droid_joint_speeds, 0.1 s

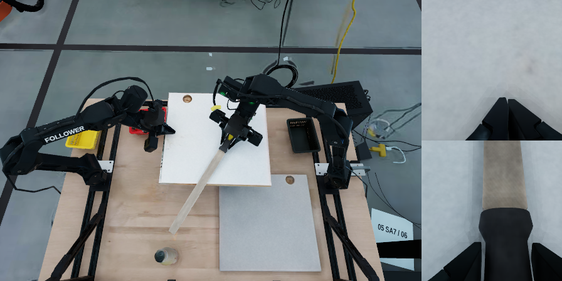R joints -24 114 114 -77 -40 -81, 66 -36 239, -52 40 -75, 50 86 11, 26. L joints 34 66 51 -30 25 22, 119 157 218, 1 -77 -64, -100 -1 0, 0. Camera -274 12 1025, 41 1 -91, 2 -100 0

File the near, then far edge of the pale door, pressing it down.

[0.03, -0.47, -0.54, -0.07, 0.15, -0.08, 1.00, 0.01, -0.02, -0.02, -0.01, 0.01, 0.01, 1.00]
